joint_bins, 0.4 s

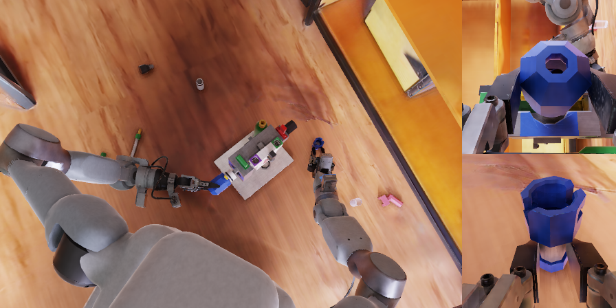R joints -27 65 -69 44 71 27 6, 565 -121 24, 77 39 -50, 46 -89 1, 21. L joints 42 -31 67 -78 62 -4 -66, 240 115 222, 35 -94 -1, -1 1 -100, 46. Camera 122 3 1427, 19 10 -98, 46 -89 0

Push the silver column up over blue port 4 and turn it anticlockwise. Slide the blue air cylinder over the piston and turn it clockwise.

128 128 128 128 128 128 128 0 128 126 124 129 128 125 131 0
